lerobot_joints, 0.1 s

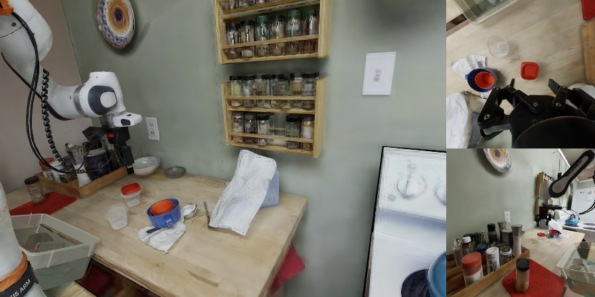R joints -3 -3 24 -141 -1 140 44, 449 162 141, 3 -2 -100, 40 92 0, 88. Camera -75 -599 500, 79 51 -34, 52 -85 -8
{"j1.pos": -3.3, "j2.pos": -2.8, "j3.pos": 23.7, "j4.pos": -141.1, "j5.pos": -0.9, "j6.pos": 139.9, "j7.pos": 43.6, "grip.pos": 99}

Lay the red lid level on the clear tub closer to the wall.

{"j1.pos": -3.1, "j2.pos": -2.9, "j3.pos": 23.6, "j4.pos": -139.9, "j5.pos": 1.4, "j6.pos": 137.2, "j7.pos": 41.3, "grip.pos": 100}
